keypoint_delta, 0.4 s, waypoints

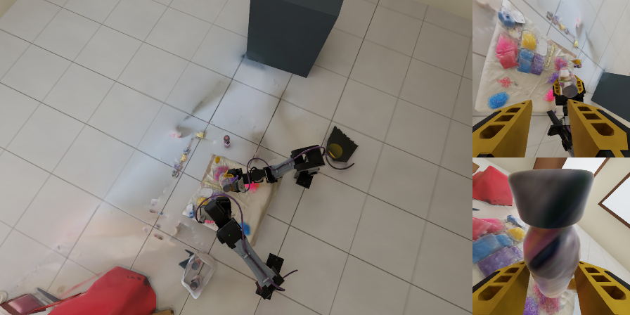R -43 1156 176, -98 17 -10, -17 -55 81, 55. L -59 1033 46, -14 88 45, -2 -46 89, 45. Camera 1285, 1 97 25, 100 -1 0

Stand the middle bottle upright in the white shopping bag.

R488487479485459551507504487 L509495521494484516495498513
